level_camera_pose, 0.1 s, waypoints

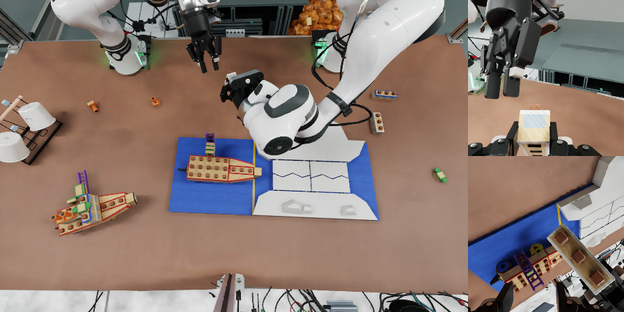R -96 648 555, 23 69 -68, 87 -46 -18, 48. L -15 642 500, -32 39 86, 94 1 34, 32. Camera 936, -2 94 33, 100 2 0
R476662389523569432587454482048 L496660375468539586594501534032

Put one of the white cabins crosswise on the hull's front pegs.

R484659393526563427596477514049 L496660376469541586594500534000
